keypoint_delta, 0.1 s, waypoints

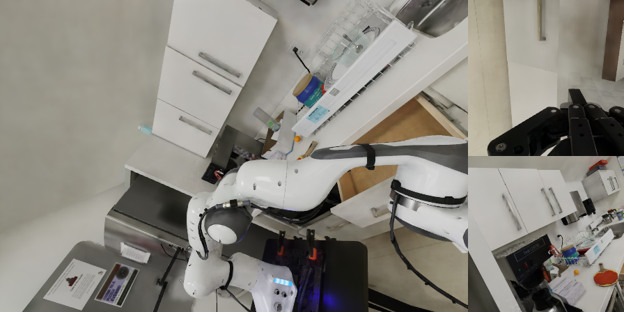R 90 660 423, 28 71 65, 32 -71 63, 0. Camera 512, -30 16 94, 46 89 0

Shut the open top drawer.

R515506514509498499509498499
